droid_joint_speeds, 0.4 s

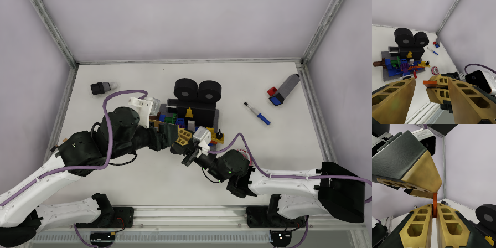R joints 69 72 30 57 14 -1, 177 41 317, 56 79 26, 82 -57 -6, 5. L joints -57 57 73 -45 -5 -37, 184 58 346, 56 -67 -50, -46 -75 48, 57. Camera -159 -4 966, 49 2 -87, 0 -100 -2

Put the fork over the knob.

[0.00, 0.00, 0.00, 0.00, 0.00, 0.00, 1.00, 0.00, 0.00, 0.00, 0.00, -0.02, -0.01, 0.82]
